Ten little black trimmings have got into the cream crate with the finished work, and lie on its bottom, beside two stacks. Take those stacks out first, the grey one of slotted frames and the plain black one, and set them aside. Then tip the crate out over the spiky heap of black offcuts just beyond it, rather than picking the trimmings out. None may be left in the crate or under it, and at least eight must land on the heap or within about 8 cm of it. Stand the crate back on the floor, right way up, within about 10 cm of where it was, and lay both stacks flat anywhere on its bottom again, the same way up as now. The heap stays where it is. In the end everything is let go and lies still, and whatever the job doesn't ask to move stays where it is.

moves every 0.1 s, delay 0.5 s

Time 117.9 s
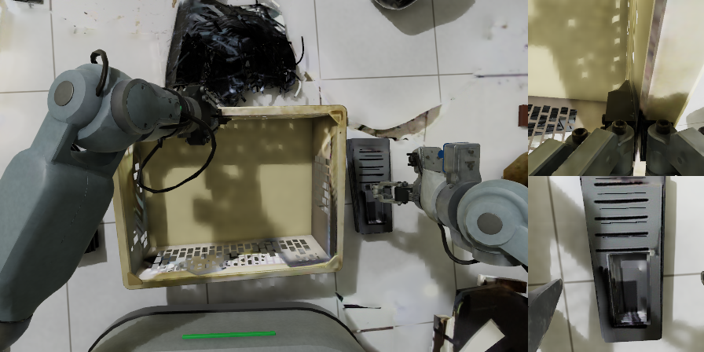C583 R587685251499599514600501504093e640559187 L505675281550586511495490599002e425617193

L501514491496501499498
L499509490497501500498e497499501
L498506491
L498505491
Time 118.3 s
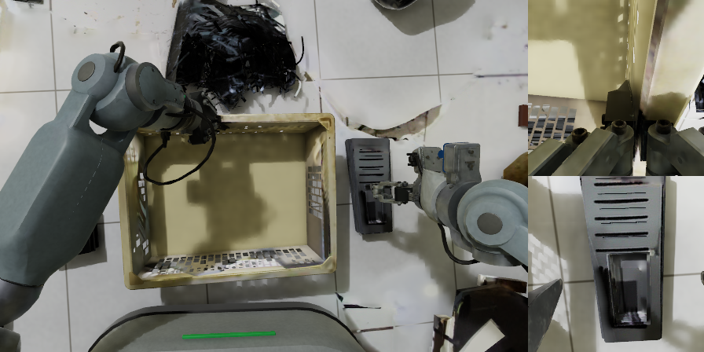C583 R587685251499599514600501504093e640559187 L505690280551586499495504600003e427616199

L498505491
L498505491
L498505491
L498504493
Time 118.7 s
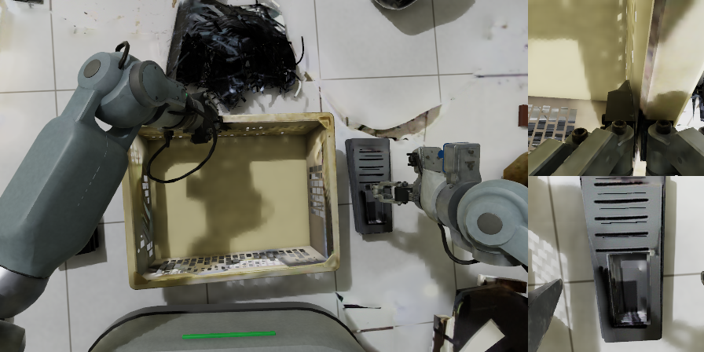C583 R587685251499599514600501504093e640559187 L506693280552586498495506600003e428616201

L499503495
L499502497
L499501498
hold
